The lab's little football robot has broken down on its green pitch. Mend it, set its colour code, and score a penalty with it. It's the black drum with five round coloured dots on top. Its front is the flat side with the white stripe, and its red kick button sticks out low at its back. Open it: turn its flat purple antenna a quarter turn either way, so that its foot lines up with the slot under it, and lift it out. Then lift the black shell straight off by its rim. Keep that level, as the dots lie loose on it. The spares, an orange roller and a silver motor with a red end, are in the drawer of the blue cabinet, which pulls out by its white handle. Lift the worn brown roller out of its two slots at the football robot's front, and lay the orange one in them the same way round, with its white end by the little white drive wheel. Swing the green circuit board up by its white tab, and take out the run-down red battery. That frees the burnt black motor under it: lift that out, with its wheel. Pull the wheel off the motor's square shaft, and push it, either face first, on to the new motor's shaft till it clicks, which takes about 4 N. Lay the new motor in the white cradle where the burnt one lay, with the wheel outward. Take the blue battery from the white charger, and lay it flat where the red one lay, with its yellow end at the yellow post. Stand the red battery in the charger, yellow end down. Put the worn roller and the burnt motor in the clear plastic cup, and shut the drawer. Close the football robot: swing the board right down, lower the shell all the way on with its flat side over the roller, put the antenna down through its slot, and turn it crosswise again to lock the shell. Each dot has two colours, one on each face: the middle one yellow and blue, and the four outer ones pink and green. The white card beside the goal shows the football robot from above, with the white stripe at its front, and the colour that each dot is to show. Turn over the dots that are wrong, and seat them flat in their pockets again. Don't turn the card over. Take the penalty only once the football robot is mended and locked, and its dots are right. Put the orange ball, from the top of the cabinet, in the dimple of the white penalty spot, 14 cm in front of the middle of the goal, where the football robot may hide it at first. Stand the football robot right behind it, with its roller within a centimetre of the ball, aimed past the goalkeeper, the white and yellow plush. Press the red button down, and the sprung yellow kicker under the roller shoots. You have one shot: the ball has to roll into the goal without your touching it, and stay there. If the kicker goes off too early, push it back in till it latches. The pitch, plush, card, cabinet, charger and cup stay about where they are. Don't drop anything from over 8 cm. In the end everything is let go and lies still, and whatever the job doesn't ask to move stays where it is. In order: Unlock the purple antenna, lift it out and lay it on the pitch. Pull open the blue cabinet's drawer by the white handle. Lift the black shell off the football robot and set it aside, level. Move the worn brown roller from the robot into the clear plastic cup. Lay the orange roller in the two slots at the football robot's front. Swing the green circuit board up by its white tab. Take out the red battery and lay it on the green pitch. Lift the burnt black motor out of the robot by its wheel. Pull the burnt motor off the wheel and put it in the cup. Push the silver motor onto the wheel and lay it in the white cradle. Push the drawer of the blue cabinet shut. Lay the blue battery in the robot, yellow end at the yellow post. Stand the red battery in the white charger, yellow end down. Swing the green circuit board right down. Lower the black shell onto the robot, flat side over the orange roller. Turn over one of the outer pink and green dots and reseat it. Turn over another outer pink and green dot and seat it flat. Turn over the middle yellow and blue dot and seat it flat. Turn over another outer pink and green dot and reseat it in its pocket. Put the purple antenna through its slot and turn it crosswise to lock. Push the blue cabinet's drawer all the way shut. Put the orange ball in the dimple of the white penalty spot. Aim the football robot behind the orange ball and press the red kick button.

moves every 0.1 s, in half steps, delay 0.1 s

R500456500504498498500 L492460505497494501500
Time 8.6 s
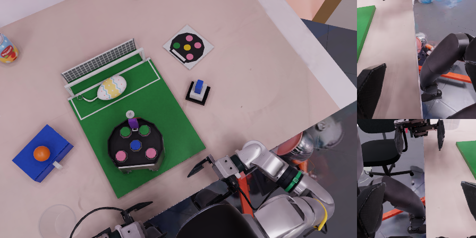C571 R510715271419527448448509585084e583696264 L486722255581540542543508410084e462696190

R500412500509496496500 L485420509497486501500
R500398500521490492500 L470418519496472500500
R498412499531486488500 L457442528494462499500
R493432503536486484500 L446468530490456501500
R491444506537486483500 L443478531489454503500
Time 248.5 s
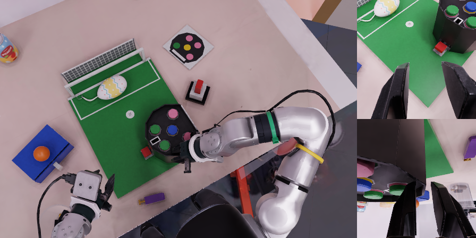C571 R495705293438578501499500400016e564649297 L456689280524559577596497472034e446650200

R533460499496504500500
R530476493488510497500 L515506526494508501500
R531482496480516497500 L530512551489516503500
R533478499478522498500 L532512562486518503500
R532480501478522498500 L533510558485514505500
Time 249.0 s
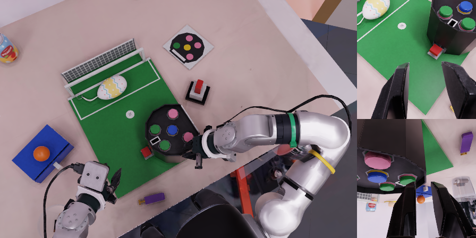C571 R503698294439579501490494401016e572647292 L460691285530562573593496465034e443651207

R532482498476524497500 L538508556487514506500
R531484500478522498500 L541508551487514506500
R531484500476524497500 L544506546486514508500
R534484502476524497500 L553506544486516508500
R531484500478524498500 L553506540486516508500
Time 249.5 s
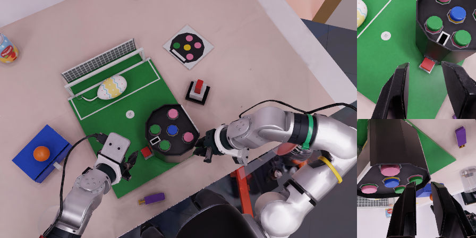C571 R510694295440580500473479406016e577646287 L471693296537570561588495453034e442653226

R532486501475524499500 L556508532486514510500
R533486499475524499500 L563506527485516512500e530502577
R532486501476524497500 L562506522486516510500e534504570
R533484499475524499500 L564500518488516512500
R532486498473524498500 L557500514489514514500
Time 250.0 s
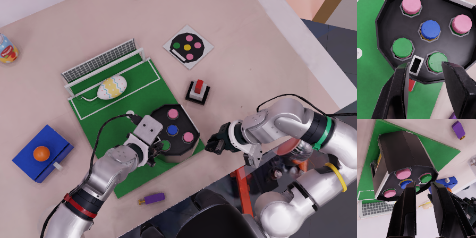C571 R517690296441580499455466417016e581647283 L486697302540579546581493441034e448653243

R531486500475522499500 L558500510489514514500
R517490496482512498500 L533502504492508509500
R514490497487510499500 L526502500495506509500
R514492497488510500500 L526500500496508507500e521506523
R514492497487512502500 L533498499495510509500e526506526
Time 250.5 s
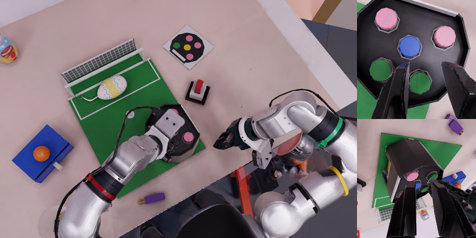C571 R522688297442581497444458428016e583648281 L496698303537585536575495435034e455652252

R511492497488510500500 L526494504498506508500
R508494495488506500500 L516492505499504506500
R506496494490504501500 L514492504500504504500
R506496494490504501500 L517492503500506504500
R508496495491506499500 L518494502500506504500
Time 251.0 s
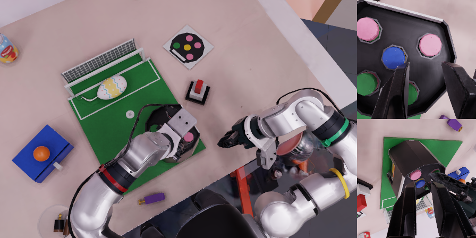C571 R524687297441581497440454435016e584648280 L501699303536588531573495431034e459653256

R507496497491506499500 L516496501499506506500e518502513
R505496496493504500500 L511496502e513504510
R500498496494502501500 L507494504
R500500496 L500492504
R499500494 L501494503
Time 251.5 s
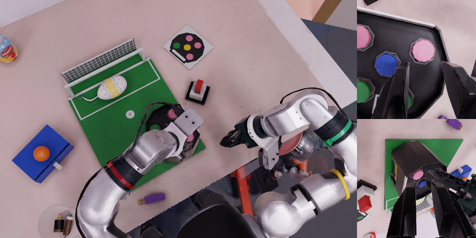C571 R526686297442581497438453438016e584649279 L503699303534589529571495430034e462653258

R499500494 L502494501
R498500496 L502494501
L502494501
L502496501
hold
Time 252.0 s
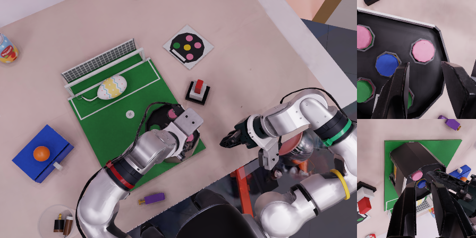C571 R526686297441581496438452439016e584649279 L503699303534589529571495430034e462653258

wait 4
L504508505502498501500
L508514510
L509516512503496499500
L504516512
L501514510
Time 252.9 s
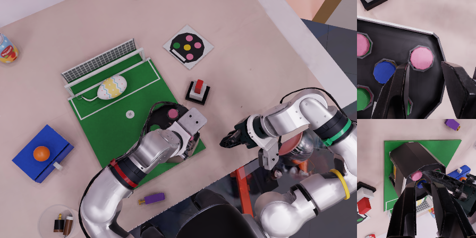C571 R526686297441581496438452439016e584649279 L505700304534589531571497429034e463654259

L503516507
L500518507
L500520507
L500514504
L499510502
